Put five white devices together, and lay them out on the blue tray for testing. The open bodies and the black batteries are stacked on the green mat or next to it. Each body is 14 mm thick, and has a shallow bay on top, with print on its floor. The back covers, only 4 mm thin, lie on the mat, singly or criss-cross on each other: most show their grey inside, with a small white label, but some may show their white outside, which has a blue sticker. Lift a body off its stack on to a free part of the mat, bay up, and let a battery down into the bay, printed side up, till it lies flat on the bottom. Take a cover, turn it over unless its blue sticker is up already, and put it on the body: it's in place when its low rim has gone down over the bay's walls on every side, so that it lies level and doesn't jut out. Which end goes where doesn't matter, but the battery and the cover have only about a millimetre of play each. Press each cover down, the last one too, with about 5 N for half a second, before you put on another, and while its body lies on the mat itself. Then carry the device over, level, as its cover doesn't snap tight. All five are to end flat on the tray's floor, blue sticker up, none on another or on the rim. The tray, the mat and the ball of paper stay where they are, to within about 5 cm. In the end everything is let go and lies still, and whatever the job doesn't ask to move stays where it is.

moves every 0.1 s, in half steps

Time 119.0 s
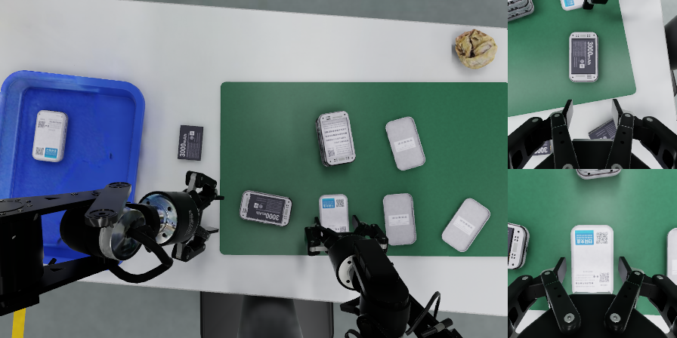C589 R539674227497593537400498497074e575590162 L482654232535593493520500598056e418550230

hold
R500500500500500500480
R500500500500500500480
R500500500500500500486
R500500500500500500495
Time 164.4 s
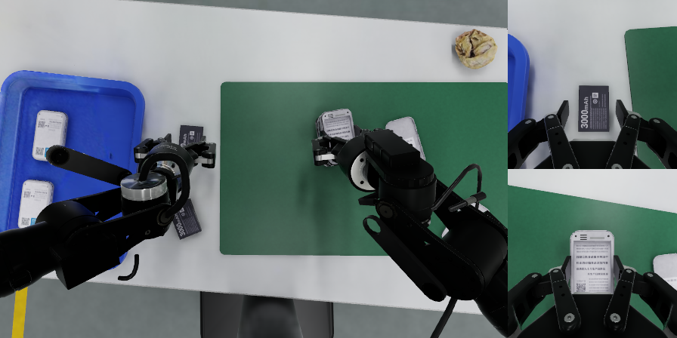C589 R538661270491589544401498485059e579583200 L467668269504591541400500510067e425567224

L504498504
hold
hold
hold
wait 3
R490498498502494500490e500498502
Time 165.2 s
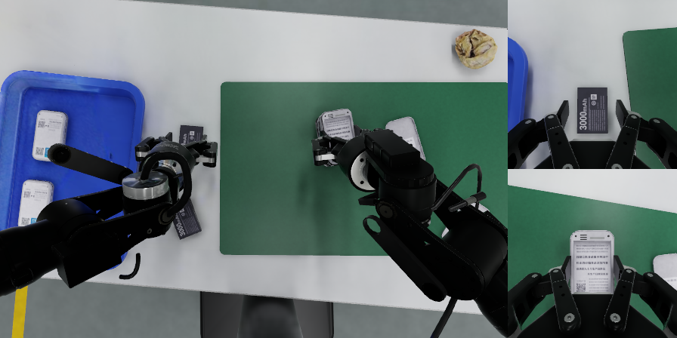C589 R538661270491589544401498485059e579583200 L467668269504591541401500511067e426567225

R460496498504480502490e498496508
R418494494510458504490e495490518
R371490482514432505490e491484530 L498502496
R330490460516408505490e488478543 L496502496
R306496423516384505490e484472551 L498502496
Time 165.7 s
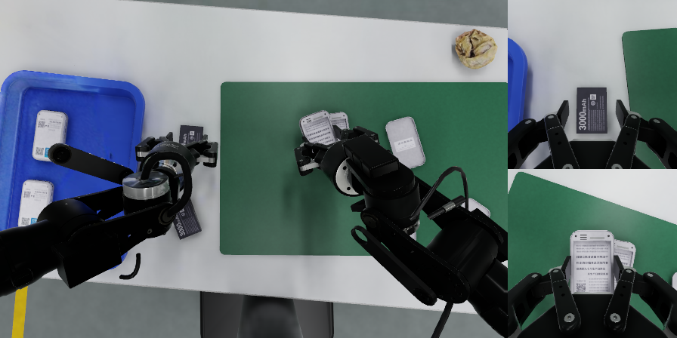C589 R526661268480587544407497463059e579581203 L468668269505591541401500511067e426567225

R304508381512368503490e481468557
R325522342506358500490e481464559
R361536314500356494490e479462557
R407544304493362488490e480462553
R450546316491378484490e482466547
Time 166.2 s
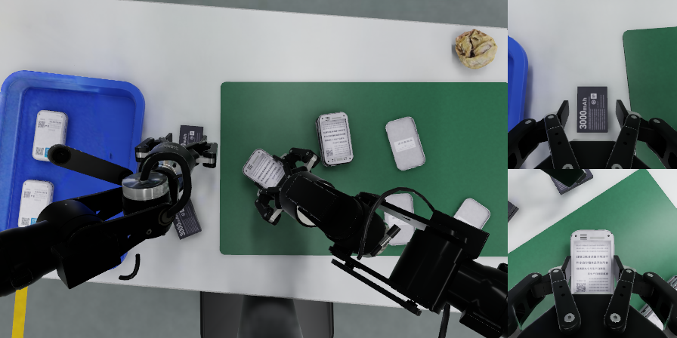C589 R505663251457586529442499418059e577577210 L467668269504591541401500510067e426567225

R479540349491404484490e486472537
R495530392493432488490e489480527
R503520430496456492490
R502512456496472494490
R501506474498482496490
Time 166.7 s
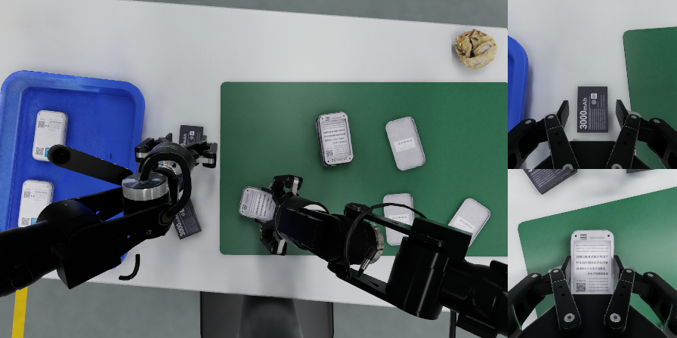C589 R502668234455589509476498403059e575574214 L467668269504591541401500510067e426567225

R499502484498488498490
R500502492500492500490
R498500496
hold
hold
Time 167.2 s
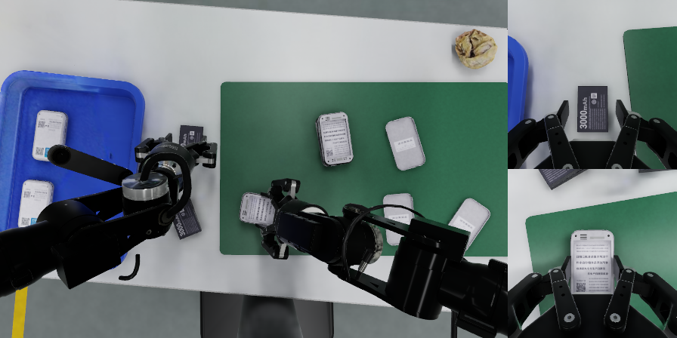C589 R502668232455589506482497402059e575574215 L467668269504591541401500510067e426567225

R498498504
R500498504
R500500504
hold
hold
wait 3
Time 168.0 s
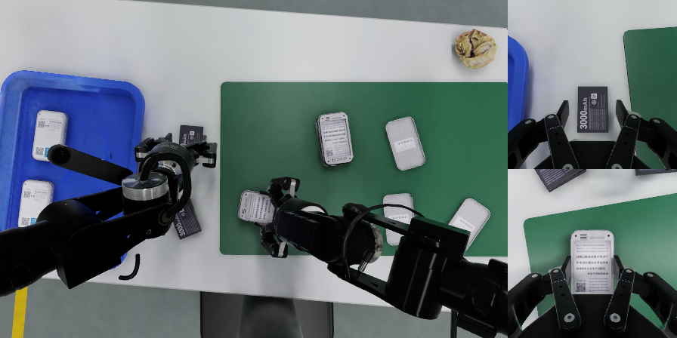C589 R502668233455589507481498402059e575574215 L467668269504591541401500510067e426567225

R502502496
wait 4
R500512500 L500512500
R500524500 L500524500
R500532500 L500532500
R498532496e472496509 L500534496
R498528498e475494513 L498530494
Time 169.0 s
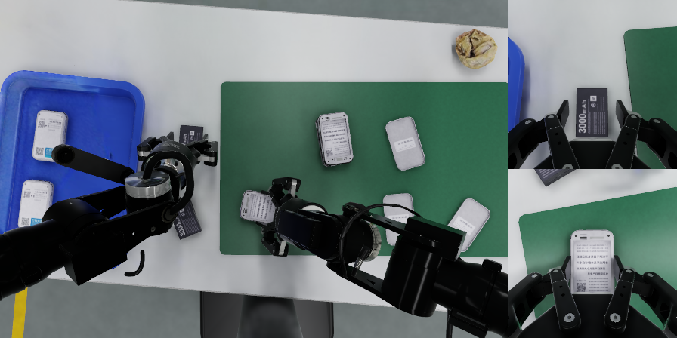C589 R503671233455589507480498402059e574574214 L468670270505591542401500510067e427568224

R498520498 L498524494e518506503
R496510506 L498518494e514502503
R496504506 L498512494
R496502506 L498506500
R498500504
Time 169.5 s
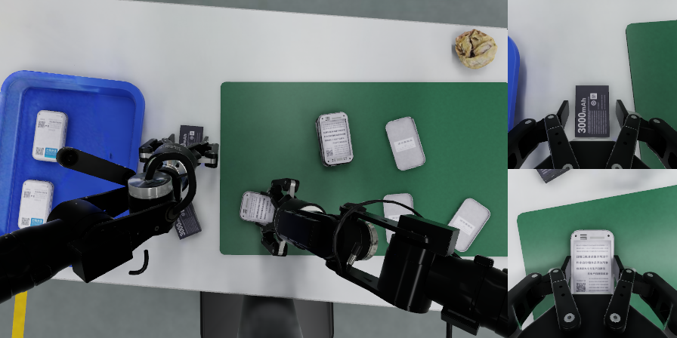C589 R502673232455589506481497402059e571574216 L467672269505591541401500510067e429569224

hold
R500500500500500498516
R502500500500500498516
R500498500500500498512
hold
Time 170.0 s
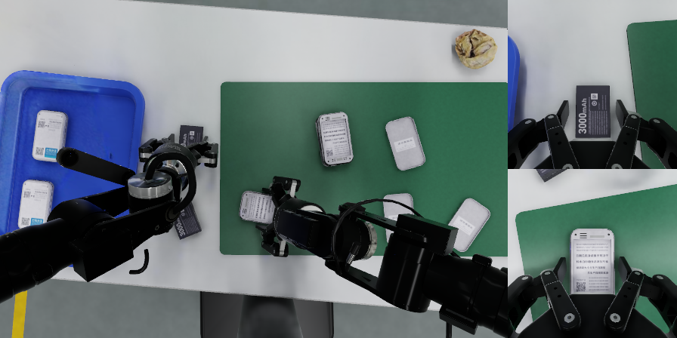C589 R503673232456589506481498402074e571573216 L467673269504591541401500510067e429569225

hold
R496496500
hold
R498496500 L500500498500500500474
R500494500 L500500498500500500474
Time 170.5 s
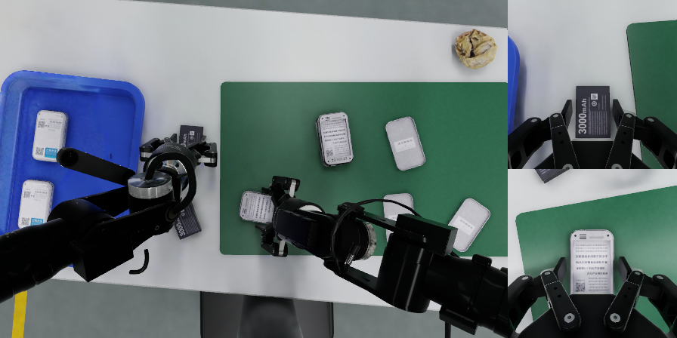C589 R502673232456589507481498402074e571573216 L467673269505591541401500511053e429569225

R500484500 L500500498500500500482
R502476500 L500500498500498500493
R504470502 L498500498500498500493
R504468502 L498502498500498500494e508492510
R504468502e517476517 L498500500500500500504e511490512
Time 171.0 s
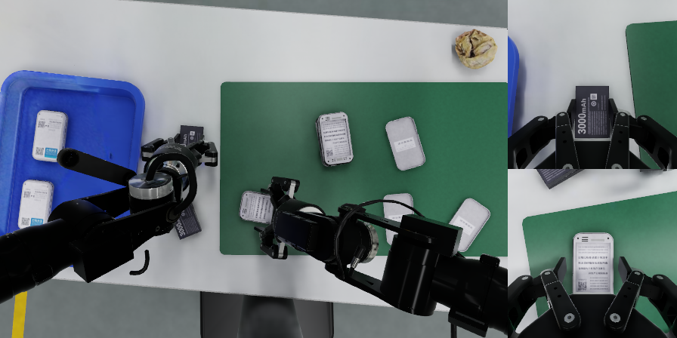C589 R502669232456589506481498402074e572572217 L467673269504591541400500510047e429569225

R504470502e515478517 L498502500500500502490
R504478502
R506486500 L502500500500502500504
R506494500 L502496500
R506498500 L502494500
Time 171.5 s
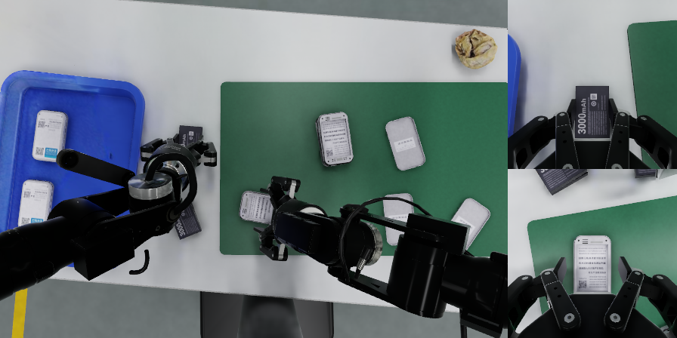C589 R502666232455589507481498402074e574570218 L467673269504591541400500510047e430568226

R506500500 L502488500
R506502500 L502484502
R506502500 L498480504e497482512
R504502500 L498480504e497480512
L498480504
